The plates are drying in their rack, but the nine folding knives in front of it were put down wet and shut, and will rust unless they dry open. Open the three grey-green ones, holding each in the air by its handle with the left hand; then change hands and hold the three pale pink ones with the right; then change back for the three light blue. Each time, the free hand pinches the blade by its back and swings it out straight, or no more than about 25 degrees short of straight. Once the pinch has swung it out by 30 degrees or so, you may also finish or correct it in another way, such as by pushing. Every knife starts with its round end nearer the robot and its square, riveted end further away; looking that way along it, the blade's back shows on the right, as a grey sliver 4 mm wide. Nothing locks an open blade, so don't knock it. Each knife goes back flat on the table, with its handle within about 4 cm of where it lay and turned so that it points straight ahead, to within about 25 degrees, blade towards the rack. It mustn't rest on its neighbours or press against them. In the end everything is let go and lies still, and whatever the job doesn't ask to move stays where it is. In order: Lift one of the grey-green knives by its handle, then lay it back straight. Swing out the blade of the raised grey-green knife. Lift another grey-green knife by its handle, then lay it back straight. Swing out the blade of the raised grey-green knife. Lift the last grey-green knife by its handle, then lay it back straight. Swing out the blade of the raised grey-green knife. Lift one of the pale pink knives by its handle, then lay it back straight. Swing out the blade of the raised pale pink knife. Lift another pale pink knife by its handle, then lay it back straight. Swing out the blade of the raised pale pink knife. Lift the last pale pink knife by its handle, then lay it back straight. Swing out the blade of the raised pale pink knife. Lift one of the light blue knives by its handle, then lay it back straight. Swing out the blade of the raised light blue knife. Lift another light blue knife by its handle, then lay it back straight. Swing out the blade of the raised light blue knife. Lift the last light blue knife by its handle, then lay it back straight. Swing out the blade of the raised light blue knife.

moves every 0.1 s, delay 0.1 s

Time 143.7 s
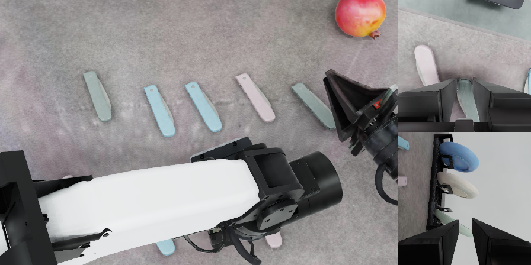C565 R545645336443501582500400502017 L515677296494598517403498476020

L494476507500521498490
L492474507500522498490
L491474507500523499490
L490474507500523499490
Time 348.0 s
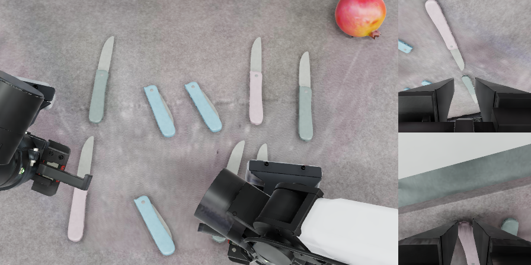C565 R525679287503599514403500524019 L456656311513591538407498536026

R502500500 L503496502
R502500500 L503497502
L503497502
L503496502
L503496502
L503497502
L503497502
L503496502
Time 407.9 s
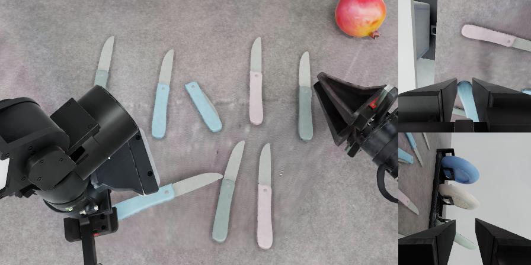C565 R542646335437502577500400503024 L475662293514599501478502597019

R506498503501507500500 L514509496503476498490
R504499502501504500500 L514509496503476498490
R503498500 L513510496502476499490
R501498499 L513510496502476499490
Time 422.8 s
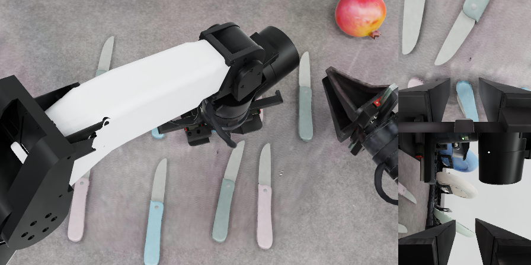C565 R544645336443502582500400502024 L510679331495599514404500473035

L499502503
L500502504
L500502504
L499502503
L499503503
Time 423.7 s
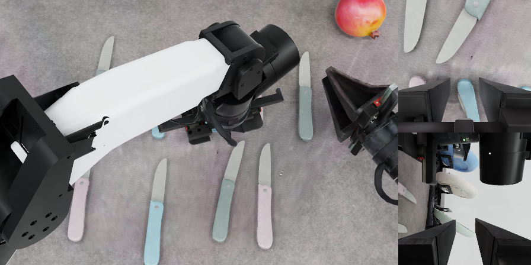C565 R544645336443502582500400502024 L510679331496599515404500472035

L499503503
L499503503
L499503503
L499503503
L499503503
L499503503
L499503503
L499503503
L499502503
L500501503
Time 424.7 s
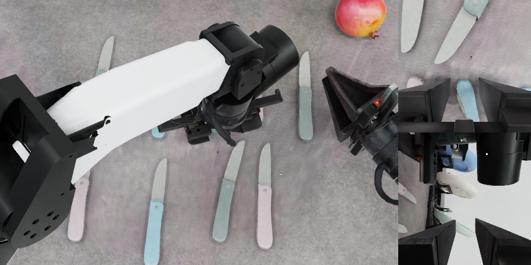C565 R544645336443502582500400502024 L510680331495599515404499473035

L500501502
hold
hold
L500501500
L500501499
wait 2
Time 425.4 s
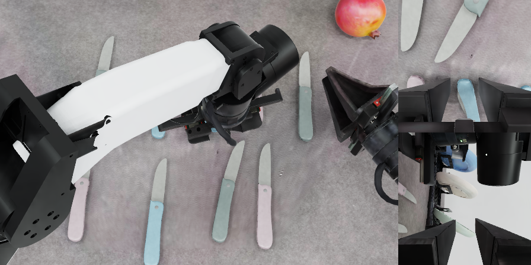C565 R544645336443502582500400502024 L510680332495599516404500473035

hold
hold
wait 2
L500501498
L500501497
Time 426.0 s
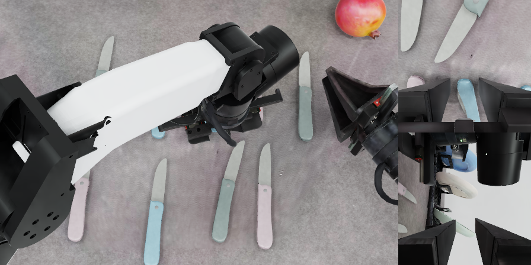C565 R544645336443502582500400502024 L510680332495599516404500473035

L500500497
L500501497
L500501497
L500500497
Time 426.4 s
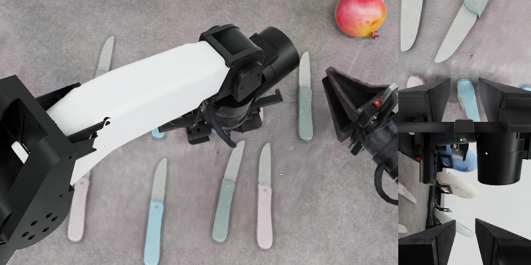C565 R544645336443502582500400502024 L510680332495598517404500473035

L500500497
L500501497
L500501497
L500500497
L500500497
L500501497
L500500498
L500500497
L500500497
L501501498
L500501498
L500500497
L500500497
L500501497
L500501497
L500501498
L500501497
L500500497
L500501497
L500501498
L500500498
R500501500499500500492 L500500497499500500466
R500500500500500500492 L500501497499500500466
R500501500500500500495 L500501497499500500480
L500500497499500500482
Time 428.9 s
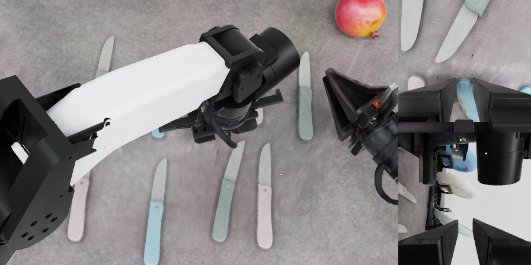C565 R544645336443502582500400502018 L510680332495598518404500473020

L500500497498500500482
L500500497498500500482
L500496497
L500492497
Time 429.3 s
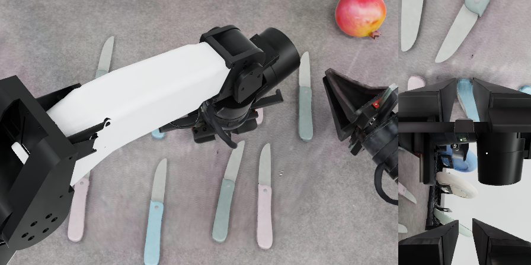C565 R544645336443501582500400502017 L510679332495598518404500473020

L499490497499504500490
L499490497499508500490
L498485497500515500490
L497480496500519499490
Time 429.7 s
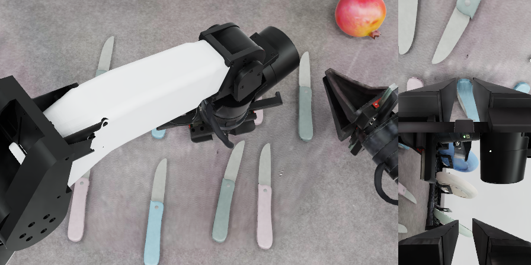C565 R544645336443501582500400502017 L509678331494598517402498479020

L495476496500521498490
L494474496500522498490
L494474496500522498490
L494474495500522499490
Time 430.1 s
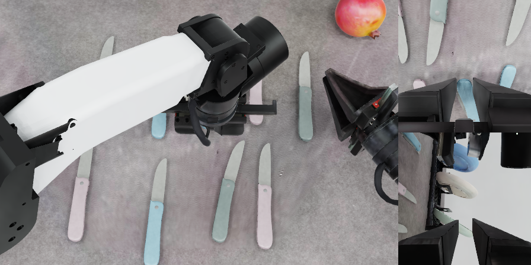C565 R544645336443501582500400502017 L506670329498599517400498504020

R495500498 L493475494500522499490
R490501496 L491476493500522499490
R479501491 L490476493500522498490
R472500486 L490476493500522498490
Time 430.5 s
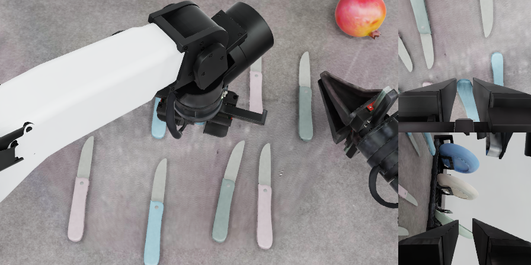C565 R541646335443502582499400502017 L503662327503599517405498531020

R469500484 L491479493499520499490
R469500485 L492482492499518499490
R473500487 L492485492499515499490
R473501488 L492485493500515498490
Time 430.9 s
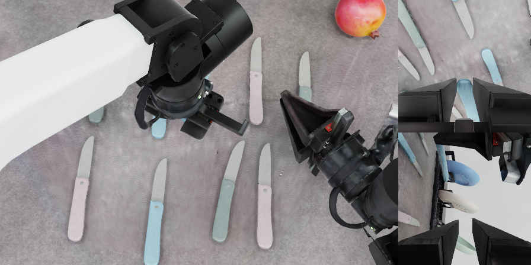C565 R528646328442502581499400501017 L498656325506599515414498552020

R470502488 L491485493500515498490
R469501488 L492485493500515498490
R471500487 L491487492500515498490
R471501484 L490488491499516498490
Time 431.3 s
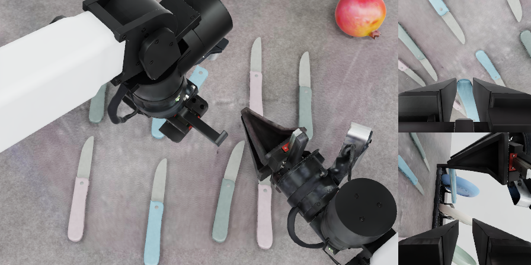C565 R516647322442502581498400501017 L494653323508599514425497566020

R473502485 L491489491499515497490
R477501489 L492490492499515497490
R481501493 L493492493500515497490
R483503495 L495493493500513497490
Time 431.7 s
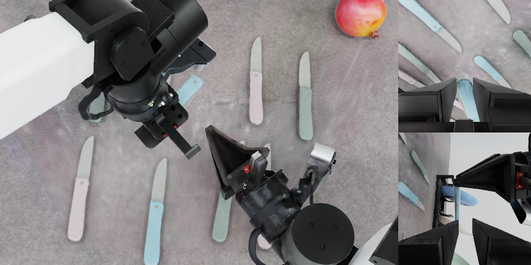C565 R505646317442501582499400500017 L489651320511599511438498578020

R487504497 L498493495500510497490
R489503499 L499493496500509497490
R491503501 L499494496500509497490
R491503502 L500494496500509497490
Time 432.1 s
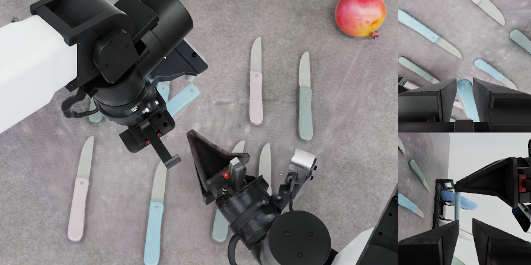C565 R500646315443500582499400500017 L487650318512599510448498585020

R492503501 L500494497500508497490
R494504501 L501494497499506497490
R495504503 L501494497499507496490
R494503504 L500494496499508496490
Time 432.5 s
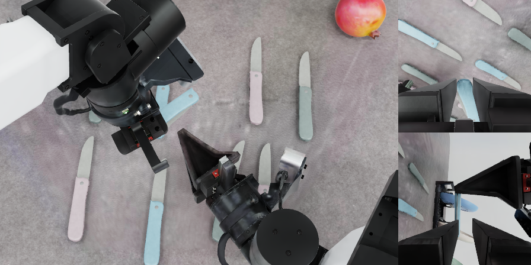C565 R498647316443501582499400500017 L485650318512599509455498589020

R496503503 L501494497500507497490
R498503502 L502494497500505497490
R499503502 L503494497500503497490
R499503501 L504494498499502497490
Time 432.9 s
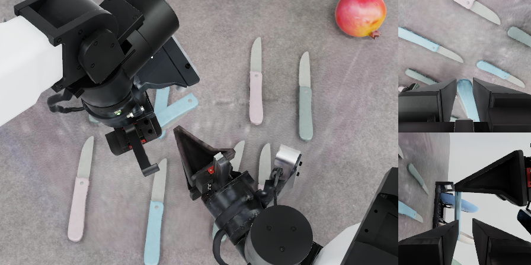C565 R497647317443501582499400500017 L485650317513599508461498592020

R499503501 L504494498499501497490
R499502501 L504495498499501497490
R499502500 L503496497499501497490
R500502500 L503496497499501497490
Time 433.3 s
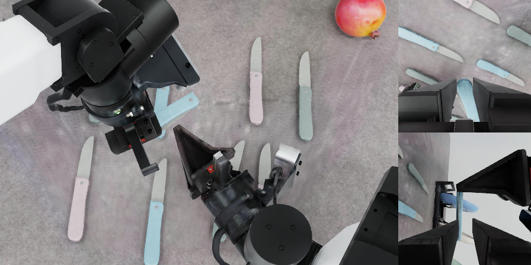C565 R497647317443501582499400500017 L485650317513599508461498592020

R499502500 L504495498499501497490
R499502500 L504494499500501496490
R499503500 L504495498499501497490
R499503500 L504495498499500497490
R499502500 L504494498499500497490
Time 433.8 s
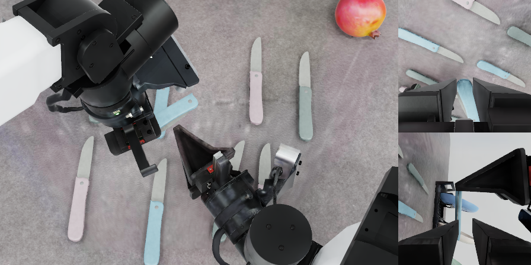C565 R497647317443501582499400500017 L485650317513599508462498592020

L504495498499500497490
R499502500 L504495498499500497490
R499502500 L503496498499500497490
R499502500 L503496498499501497490
L504496498499501497490
L504495498499500497490
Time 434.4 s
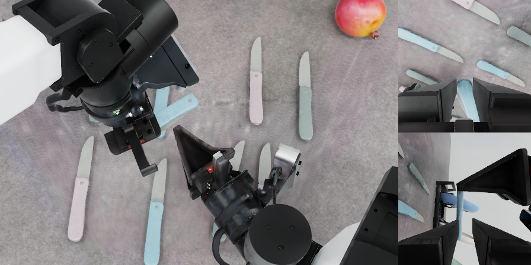C565 R497647317443501582498400500017 L484650317513599508462498592020

L504495498499500497490
L504495498499500497490
L504495498499500497490
L504496497499500497490
L502497498
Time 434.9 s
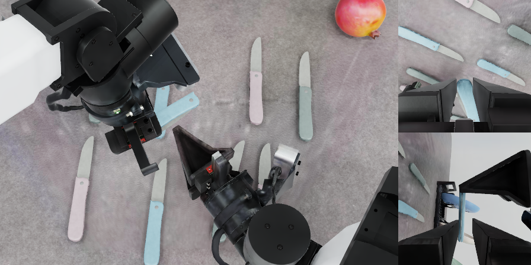C565 R496647317443502582498400501017 L485649317514599507462499592020

L501497499
L502497499
L502497499
R499501502 L501497499
R498502504 L501497499
R497502505499499500500 L502497499
